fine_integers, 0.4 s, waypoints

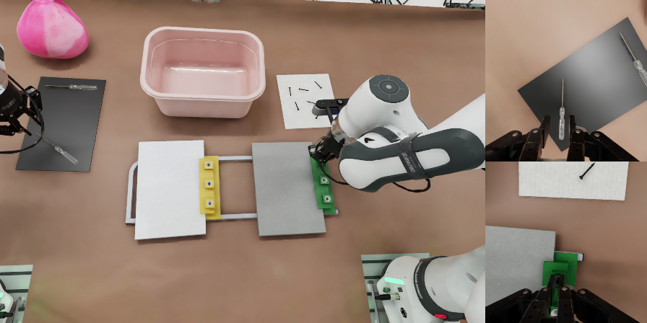R 334 -331 56, 1 1 -100, 9 -100 -1, 5. L 399 419 117, 0 0 -100, 80 -60 0, 27. Camera 10 -9 859, 37 -11 -92, -4 -99 10
33370,-33075,5587,-31287,-1468,-91,536,39866,41915,11733,28034,14087,22,2684

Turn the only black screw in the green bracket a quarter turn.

33408,-33081,4965,-29674,10310,-114,20,39865,41910,11753,28025,14086,23,2733
